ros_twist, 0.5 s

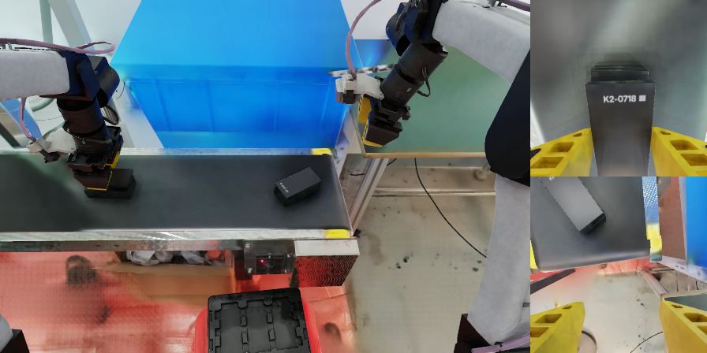R 420 -233 131, 2 31 -95, 99 -11 -2, 59. L 377 286 52, 0 10 -99, 100 -5 0, 43. Camera -53 -5 577, 62 -4 -78, -4 -100 3

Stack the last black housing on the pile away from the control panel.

right_twist: {linear: {x: 0.000, y: 0.000, z: 0.000}, angular: {x: 0.00, y: 0.00, z: 0.00}}
right_gripper: {position: 0.058}
left_twist: {linear: {x: 0.000, y: 0.003, z: -0.011}, angular: {x: -0.02, y: 0.01, z: 0.00}}
left_gripper: {position: 0.033}
